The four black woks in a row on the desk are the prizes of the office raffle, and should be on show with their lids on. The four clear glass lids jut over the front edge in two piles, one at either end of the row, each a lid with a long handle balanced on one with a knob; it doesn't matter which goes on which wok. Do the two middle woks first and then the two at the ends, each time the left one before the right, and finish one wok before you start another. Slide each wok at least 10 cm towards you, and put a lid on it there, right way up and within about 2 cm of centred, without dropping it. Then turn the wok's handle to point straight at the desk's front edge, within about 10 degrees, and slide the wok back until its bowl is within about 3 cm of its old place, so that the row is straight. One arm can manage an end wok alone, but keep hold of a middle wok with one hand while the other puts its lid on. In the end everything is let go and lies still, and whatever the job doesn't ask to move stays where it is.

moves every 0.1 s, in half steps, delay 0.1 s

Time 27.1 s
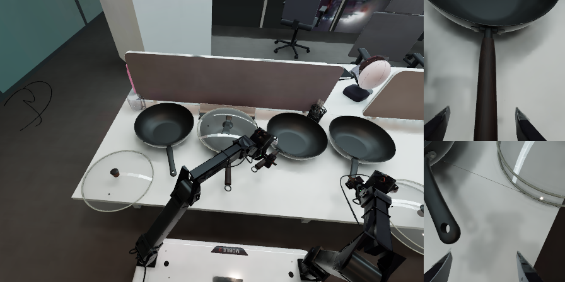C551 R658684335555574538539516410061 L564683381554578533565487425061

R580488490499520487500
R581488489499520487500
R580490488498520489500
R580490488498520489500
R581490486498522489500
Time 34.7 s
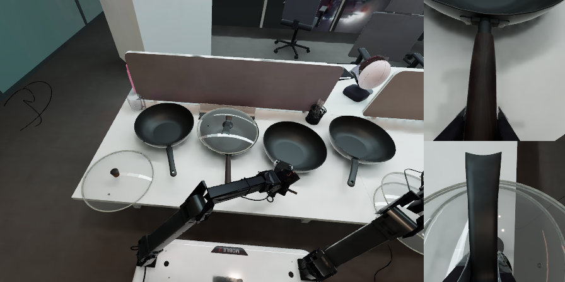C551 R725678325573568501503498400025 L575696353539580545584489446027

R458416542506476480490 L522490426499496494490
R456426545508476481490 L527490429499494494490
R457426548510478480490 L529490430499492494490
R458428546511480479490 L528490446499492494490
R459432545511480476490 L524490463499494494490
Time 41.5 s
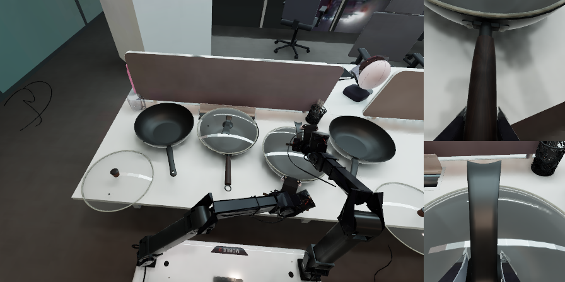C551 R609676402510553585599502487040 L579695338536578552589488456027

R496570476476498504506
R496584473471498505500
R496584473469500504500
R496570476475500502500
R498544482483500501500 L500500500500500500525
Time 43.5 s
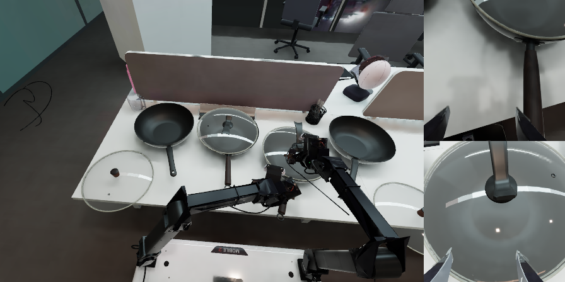C551 R596671370513576564597504476060 L558680341529580553593489466062

R472516429477514506500 L433496523491490503500
R470520428477514506500 L430500523491490503500
R472524429477516506500 L431500522491492503500
R475530429478516505500 L431500522491492503500
R475534429476516504500 L430502523490492505500
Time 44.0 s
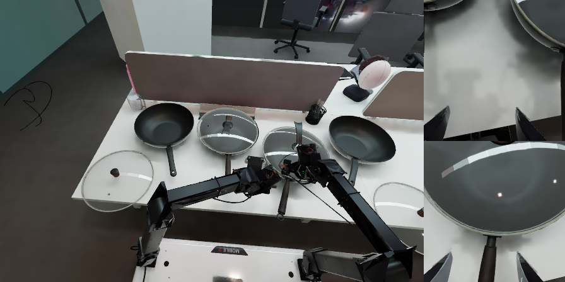C551 R588675354513587548594504467060 L541677348523582552596488475062

R475532431476514504500 L431504522491492506500
R479530436479514503500 L431504522491492506500
R482530440482514502500 L431506522490492505500
R483528446483512504500 L431506522491492503500
R492518464490508501500 L432506520491494503500
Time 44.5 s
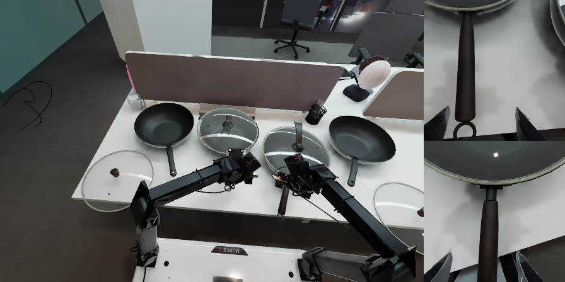C551 R581682340513594533591502459060 L524676355517585550598489486062

R499508483494506498500 L432506520490494505500
R503502492 L433508523491494506500
R503502495 L432510520491494506500
R503500495 L432510520490492505500
R503500495 L432510520491492503500
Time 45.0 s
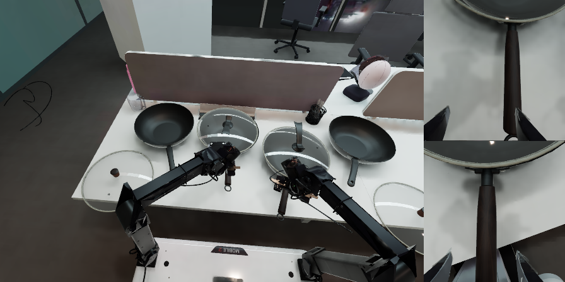C551 R580683337513595530590501456060 L507676362511588547599491495062

R504500498 L432512520491494503500
L434512521489494502500
L434512521488494504500
L435514520490494505500
L433514518491494503500
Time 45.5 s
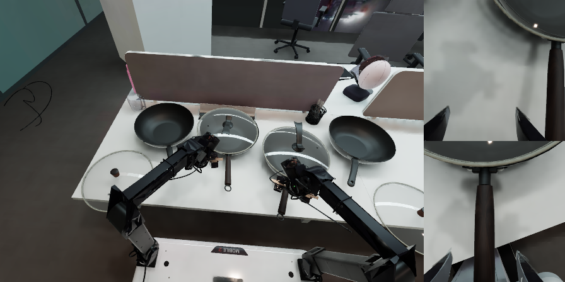C551 R580683337514595529590500456060 L489677369505590543600493504062

L435514520489494502500
L435514522489494502500
L436516521489494502500
L438516522489494502500
L437516523489494502500
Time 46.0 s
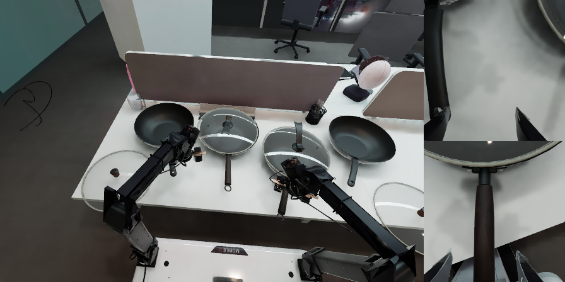C551 R580683337514595529590500456060 L472679375499592539599496513062

L441516521490494501500
L449516519492496502500
L465514513493498500500
L472512510493498500500
L477510509493500500500
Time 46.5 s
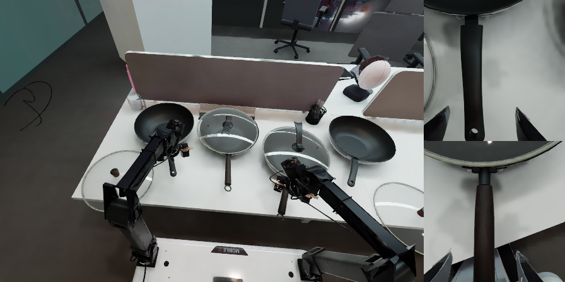C551 R580683337514595529590500456060 L458681380494593536598498520062

L480510506493500500500
L483512504494500498500
L489510502494500498500
L491510503494500498500
L491510503494500498500
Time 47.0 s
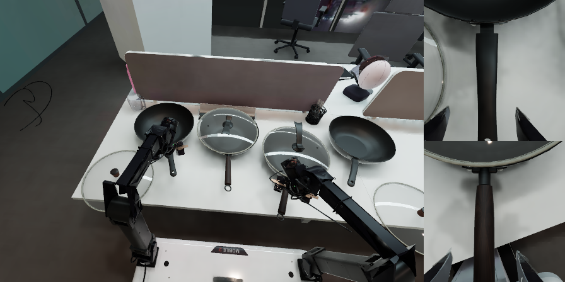C551 R580683337514595529590500456060 L453682382493594534598500522062

L491510503494500498500
L492510502495500497500
L498508499
L504508498
L507508497
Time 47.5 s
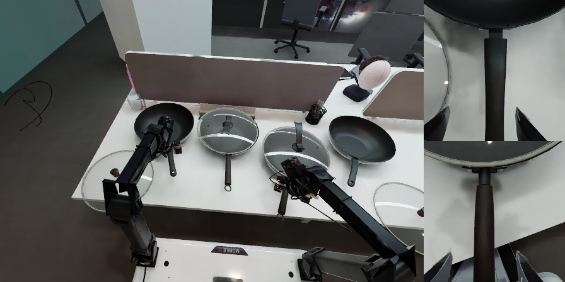C551 R580683337514595529590500456060 L450682383492594533597500524062

L507508497
L507508497
L507508497
L504506498
L501504498
hold
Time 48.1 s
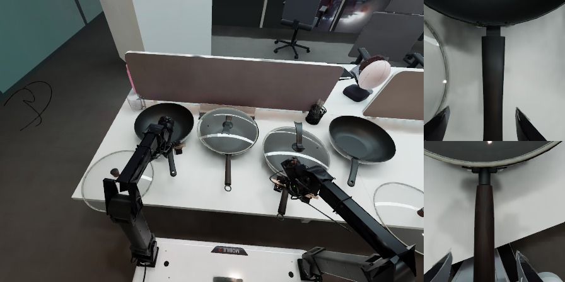C551 R580683337514595529590500456060 L451683383493594532597499523062

hold
hold
R500514507
R500530514
R501548520502502501496
R503554521
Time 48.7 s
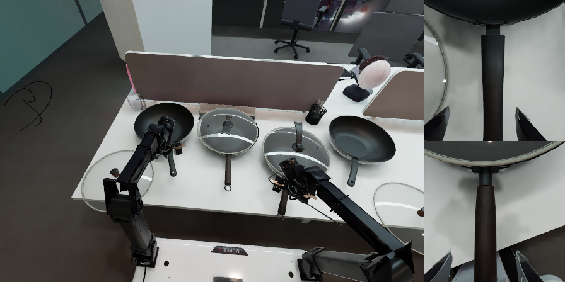C551 R580687338515595528589500455060 L451683383493595532597499523062

R502550518502500501491
R501546517502500501493
R500526512503500502460
R498510506502498504460
R498502503501498503464
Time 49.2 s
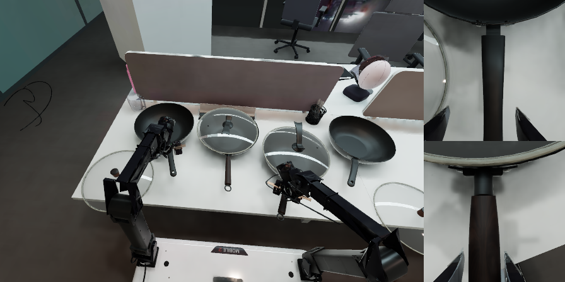C551 R581697341515595528589499454031 L451683383493595532597499523062

R496500502501498503475
R496500502501498503475
R496500502501498503475
R511492505503492502490
R525484509506488499490
R540478516509484497490
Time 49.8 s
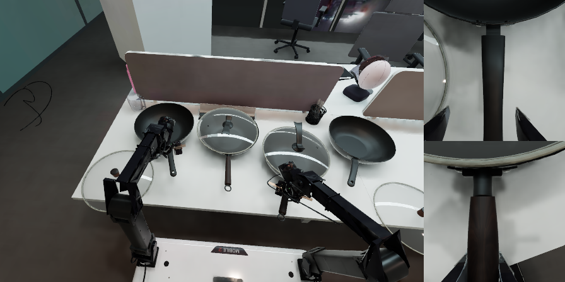C551 R583697340513595528590500456026 L451683383493595532597499523062

R547472526513482494490
R554472535516478494490
R557474544519478493490
R556476553520478494490
R553474558520478494490
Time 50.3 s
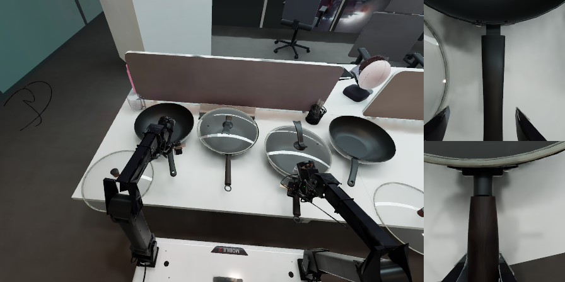C551 R594696340509596528595500469026 L451683383493595532597499523062

R544474572522484495490
R536472581521488497490
R528468590521492497490
R520468594521496497490
R522466595521496497490
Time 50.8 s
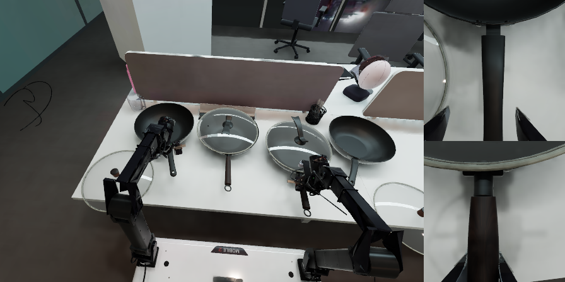C551 R602697348506596529598500479026 L451683383493595532597499523062

R525466593521494497490
R530468589521490497490
R533470586521488497490
R521470566520492499490
R519472562520492499490
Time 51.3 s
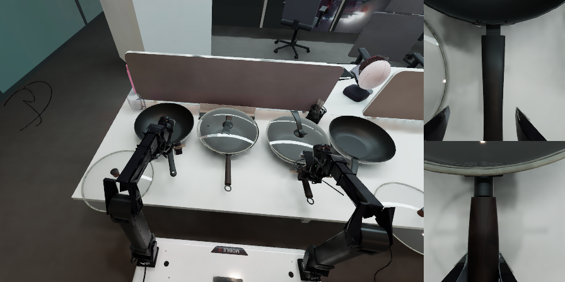C551 R608697360505595529599500484026 L451683383493595532597499523062

R521474559518492498490
R515474558520490499490
R508480546517494499490
R502486537517496499490
R499488528514498500531
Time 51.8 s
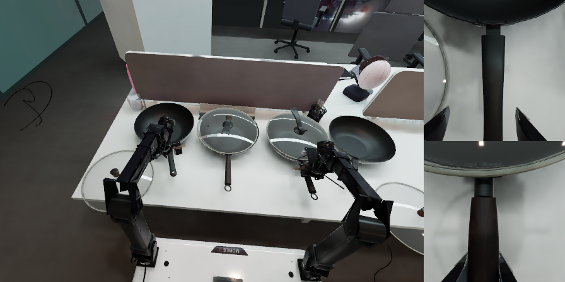C551 R612697364504595531599500488026 L451683383493595532597499523062

R497488522511498502531
R496492509506498502524
R493502488493500503505
R492506483491500503500
R494504484493500503500
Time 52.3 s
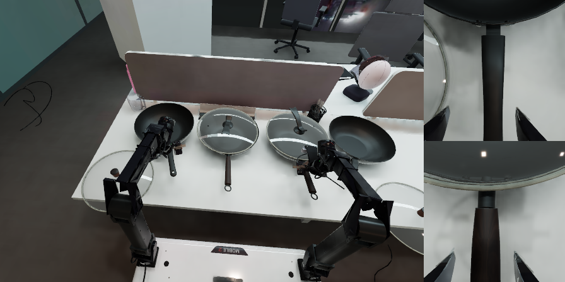C551 R612696367503594534599501489055 L451683383493595532597499523062

R497502491
R497502493
R496502495
R494500494
R495500497
R495500497
R498500496
hold
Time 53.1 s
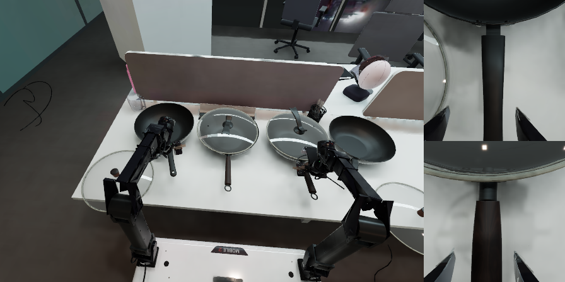C551 R611696365502595532599501490055 L451683383493595532597499523062

hold
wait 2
R499482494 L506514506
R498464492 L508530513500496500500
R499446487500500500506 L510546518500496500494
R498440484500500500506 L507554519500496500494
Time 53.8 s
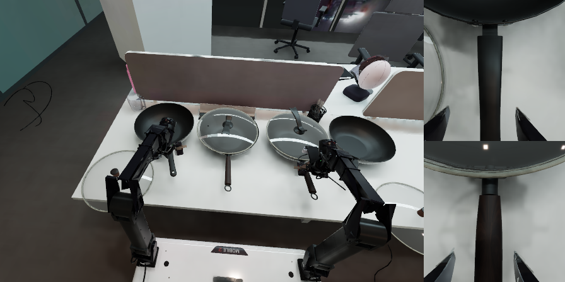C551 R611692364502595532599501490056 L452687384494595531597499522061

R499458487 L501550517502496501490
R498476492 L499546516503498502493
R501490496 L497526512503498502460
R500494500 L497510508502498501460
R501496503 L498500503502498501464
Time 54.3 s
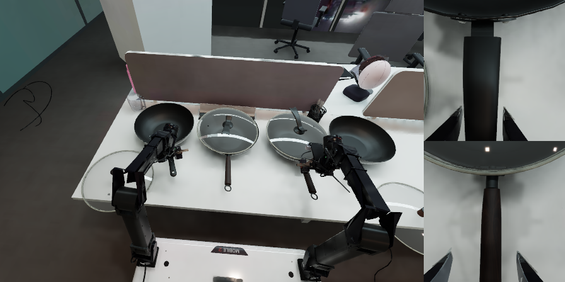C551 R610684362502595531599502490060 L452697387493595530597500524032

L499500502502500501474
L498500503502498501474
L498500503502498501474
R519498503500506500500 L498496484500500500490
R540498505500510500500 L501490465497502501490
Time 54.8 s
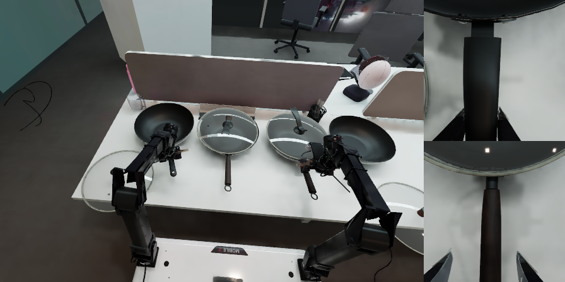C551 R611684362502595532599502489060 L452697387493595531597500524028

R561500506498514499500 L504490443493502500490
R569502504498516499500 L506492428491502499490
R572500504500516500500 L509494424493502500490
R571500505500516500500 L510498426
R569500507499516502500 L509500427
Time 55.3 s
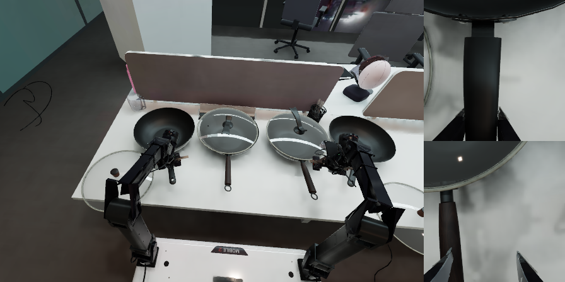C551 R626683363507595532597501476060 L453696375494595529597500523028

R571502505499516502500 L509500427
R571500505497516501500 L511498428
R571500505498516499500 L511498428
R571500505500516500500 L508500433
R574502503499518502500 L506500439496502499490
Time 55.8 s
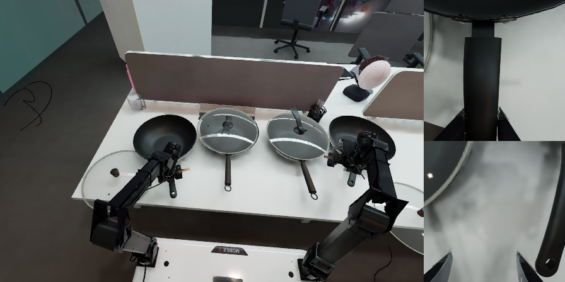C551 R643682365511595530593501463060 L456695360494595529598500522028

R573502505499518502500 L501500462
R572502504497518501500 L500500481
R569500504497518501500 L499500490
R573500502497518501500 L499500490
R574502500497520501500 L501500491
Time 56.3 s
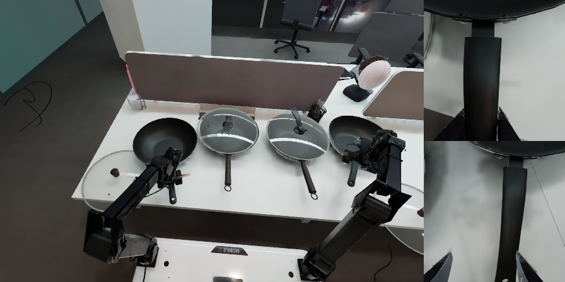C551 R661682367515595529587501450060 L456695355494596529598500521028

R553504499497514501500 L501500491
R524504496497508501500 L501500491498500499529
R505502496 L500500493498500499530
L501500496500500500523
R501504498 L501502503500500500505
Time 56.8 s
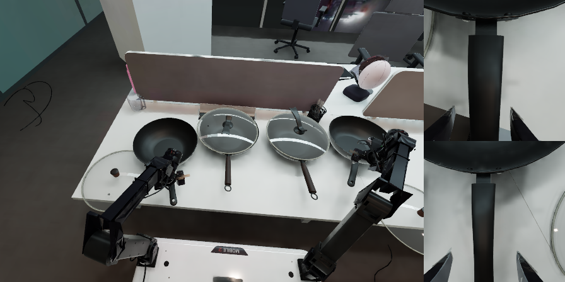C551 R670682367516595527583502444060 L456695353494596528598500521053

L501502503
hold
hold
L501482498
L502464494
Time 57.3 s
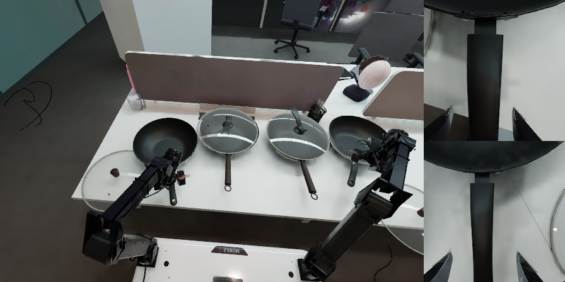C551 R670682367517595526582501443060 L456695353494596527598500521055

L498444489502500501506
L494436484502498501506
L462460492504494505500
L435490505506490506500
L426504511507490507500
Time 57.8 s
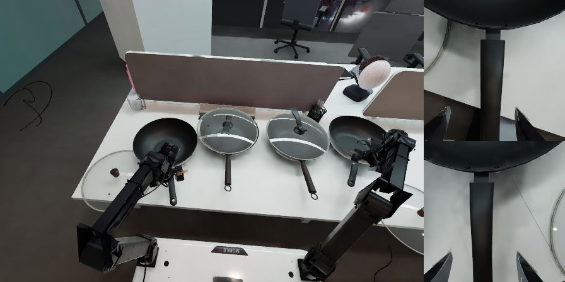C551 R670682367517595526582501443060 L453684352494595530597499525061

L430506516510494507500
L430506519513494506500
L433506518511494505500
L435506520511494505500
L432508520511494505500
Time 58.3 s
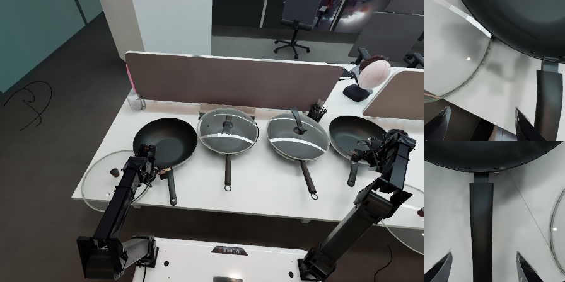C551 R670682367517595526582501443060 L435686355486592535594501535061

L434506521514496504500
L433506523514496504500
L431506522513494506500
L434506521511494505500
L434506521511494505500
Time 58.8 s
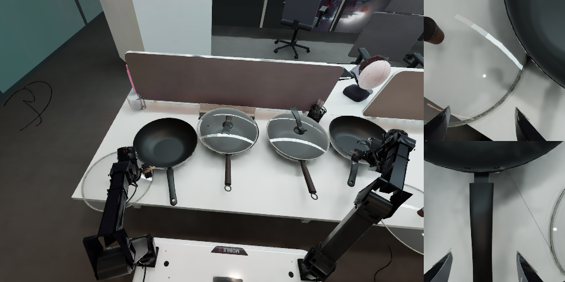C551 R670682367517595526582501443060 L417689359479589542590501543061

L430506523513494506500
L433506523513494506500
L438504522511496505500
L446502520511496505500
L453500517509498504500
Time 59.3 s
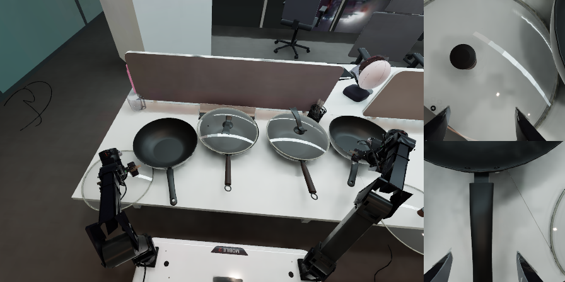C551 R670682367517595526582501443060 L401691362473585546587501550061

L460498517509498504500
L469498515508498503500
L481496514508500503500
L485494512506502502500
L483496511506502502500
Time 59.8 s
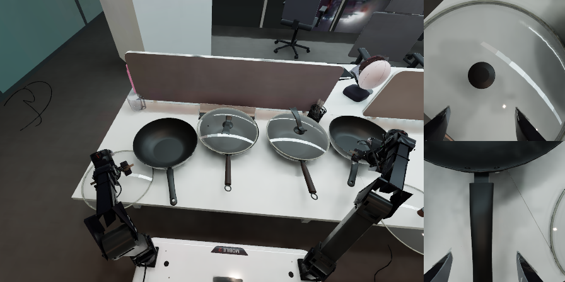C551 R670682367517595526582501443060 L394692364470582549585500552061

L485498509505500503500
L483494511505500503500
L482496510
L483496508503500502500
L489494510
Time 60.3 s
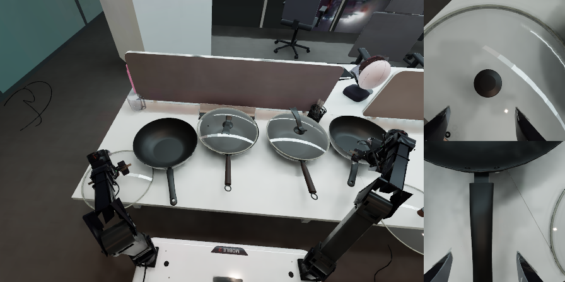C551 R670682367517595526582501443060 L390693365470582549585499553061

L495492508
L497492508
L497492508
L498494506
L498494506
L499496504
L499496504
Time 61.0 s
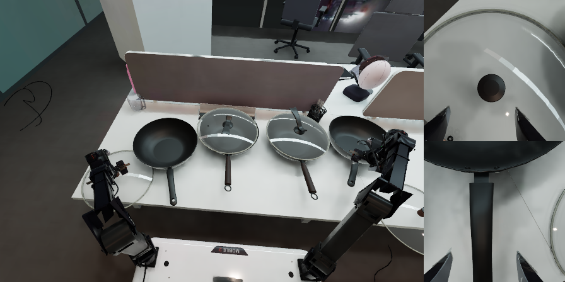C551 R670682367517595526582501443060 L389693365469581550584499554061

hold
hold
hold
hold
L498516511
L496530521
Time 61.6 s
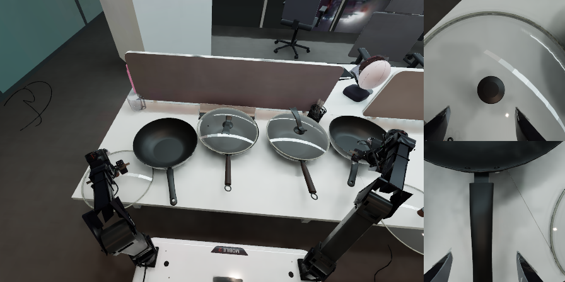C551 R670682367517595526582501443060 L389692366469580551585499553061

L491542528
L486550529
L484548525502498501491
L484544521502496501491
L491524511502496501460
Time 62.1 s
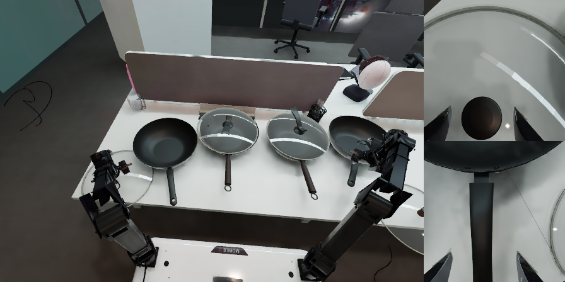C551 R670682367517595526582501443060 L386703372470581551585499552055

L496508502501498503460
L497500498499498502462
L497500498499498502468
L497500498499498502468
L498500499500498500468
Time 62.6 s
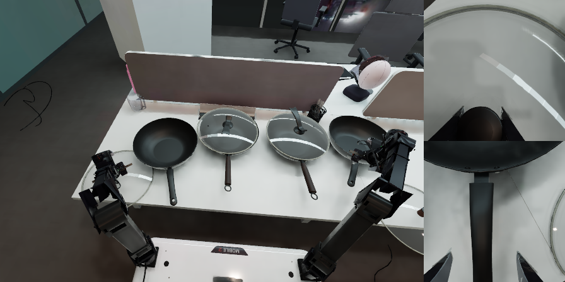C551 R670682367517595526582501443060 L386705374470580551585499552033

L498488499
L498476499
L499478497
L497480501
L494480506505498503490
L495478508507498504490
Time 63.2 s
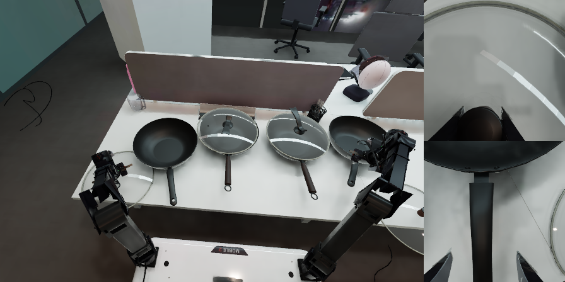C551 R670682367517595526582501443060 L387705372471582548585499553033

L478470497507500504490
L464464489507500504490
L447456479507502504490
L436446477507502507490
L435440482509504508490
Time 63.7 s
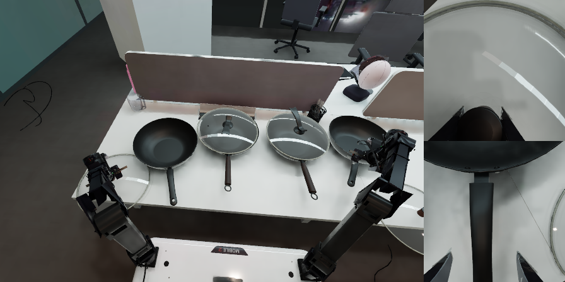C551 R670682367517595526582501443060 L381703366472584546584498554033

L446414491512508508490
L457390496513510506490
L477370506511512505490
L491362513511512505490
L515370524509516504490
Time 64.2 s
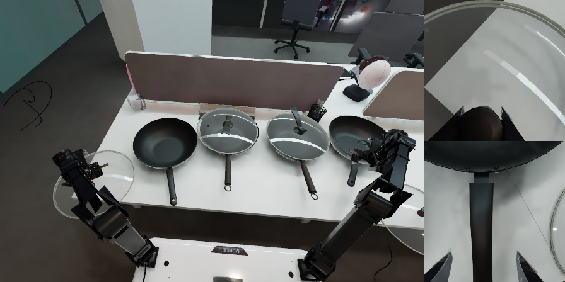C551 R670682367517595526582501443060 L370685361471583547584499554033

L531380532511518502490
L548408543509520501490
L559432553509520501490
L559448553509520501490
L554460552509518501490
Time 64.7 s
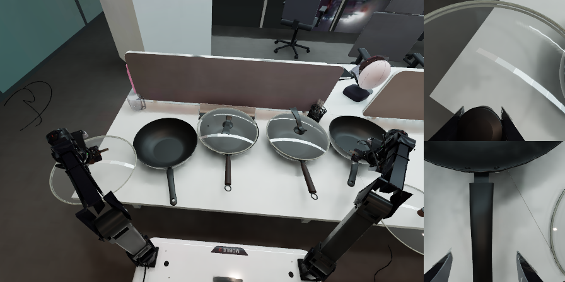C551 R670682367517595526582501443060 L379666368477583550590499543033

L552464555509516504490
L551468557509514504490
L556472558511516502490
L557474559512514503490
L554476557512514503490
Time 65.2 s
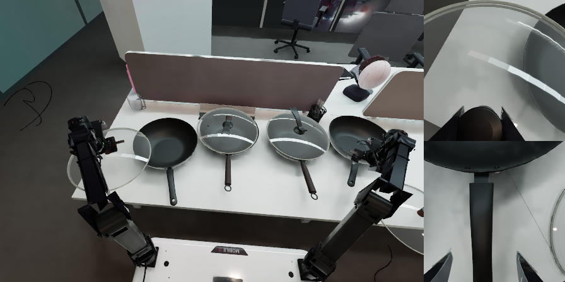C551 R670682367517595526582501443060 L394663378484584552595499530033

L553474561512514503490
L552472563512514503490
L553472561512514503490
L554478559512514503490
L556480560512512503490
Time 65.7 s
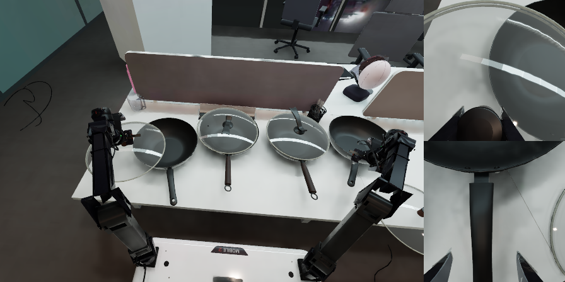C551 R670682367517595526582501443060 L408663389491584554598499519033

L554480559512512503490
L555480562513512502490
L554482564513512502490
L552484563515510503490
L555488562516510501490
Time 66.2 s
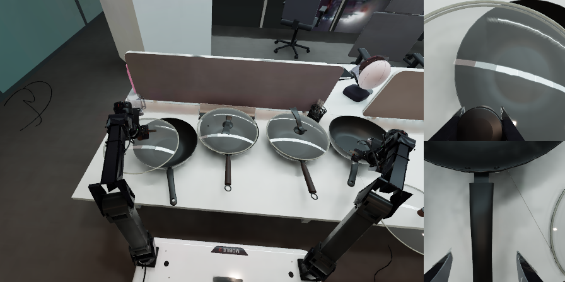C551 R670682367517595526582501443060 L423666399496585553600499508033

L555490562514508500490
L552490563514508500490
L530482546516504501490
L523480539516504501490
L524482540516504501490
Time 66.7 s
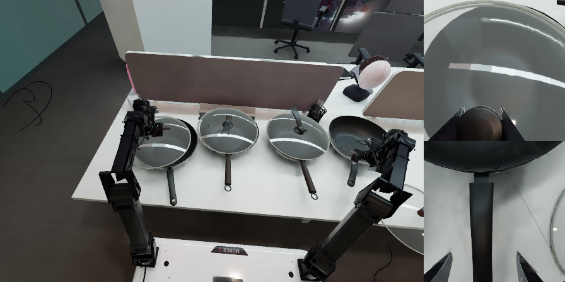C551 R670682367517595526582501443060 L435670408501585553600499501033

L523486541514502500490
L524482540514502500490
L522476536514504500490
L514472533516502501490
L511474531516502501490
